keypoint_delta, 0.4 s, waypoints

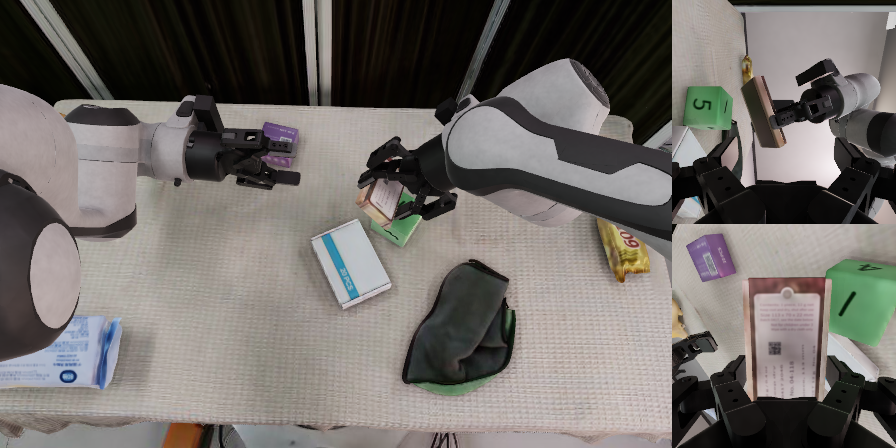R 81 703 319, -61 79 -6, 72 53 -44, 68. L -55 671 356, 99 0 -11, 0 -100 0, 85. Camera 843, 1 93 36, 100 -1 0

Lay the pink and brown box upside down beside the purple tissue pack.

R478524491491462484417442532 L500500500500495500500504501
